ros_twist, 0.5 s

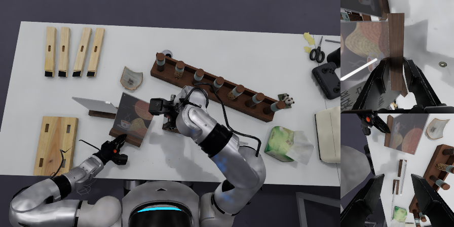R 263 -25 278, -2 25 -97, 99 -15 -6, 50. L 221 140 69, 59 -51 -62, -54 32 -78, 24. Camera 155 2 849, 20 -5 -98, -2 -100 5

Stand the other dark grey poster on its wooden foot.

right_twist: {linear: {x: 0.026, y: 0.102, z: 0.010}, angular: {x: 0.24, y: 0.06, z: 0.01}}
right_gripper: {position: 0.051}
left_twist: {linear: {x: 0.009, y: 0.000, z: -0.007}, angular: {x: -0.12, y: -0.39, z: 0.15}}
left_gripper: {position: 0.000}
